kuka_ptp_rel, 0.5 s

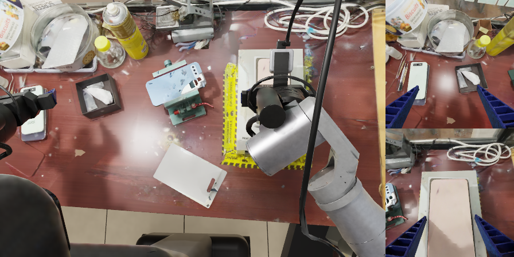R joints -7 -51 9 -131 -28 79 -49, 393 -301 178, 62 -3 -78, -4 -100 0, 87. L joints -15 63 -24 -141 22 85 23, 385 271 216, 66 9 -75, 14 -99 0, 103. Camera 134 -203 883, 23 12 -97, 1 -99 -13

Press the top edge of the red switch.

R: PTP_REL {A1 6.76, A2 -2.00, A3 -4.16, A4 -6.46, A5 -0.47, A6 -2.86, A7 0.09}
R: GRIP(70.8)
L: GRIP(102.9)
